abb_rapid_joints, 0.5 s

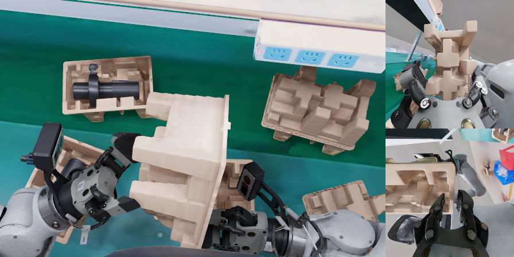R joints 13 -31 -46 -125 99 -24 34, 247 5 352, 2 100 8, -51 8 -85, 29. L joints 103 -72 -91 -127 4 -45 -31, 308 94 447, 38 -79 47, -86 -12 50, 110. Camera 186 2 1042, 31 4 -95, 12 -99 0
T_ROB_R: MoveAbsJ [13.2,-30.9,-45.7,-125.3,98.7,-23.9,34.1], vmax, fine, tool0;
T_ROB_R: g_MoveTo 28.6;
T_ROB_L: MoveAbsJ [103.4,-71.9,-90.9,-126.8,3.7,-44.8,-31.1], vmax, fine, tool0;
T_ROB_L: g_MoveTo 109.5;

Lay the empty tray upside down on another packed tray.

T_ROB_R: MoveAbsJ [14.7,-25.7,-47.7,-125.2,97.3,-21.8,38.4], vmax, fine, tool0;
T_ROB_R: g_MoveTo 31.6;
T_ROB_L: MoveAbsJ [103.4,-71.9,-90.9,-126.7,3.7,-44.7,-31.1], vmax, fine, tool0;
T_ROB_L: g_MoveTo 102.6;
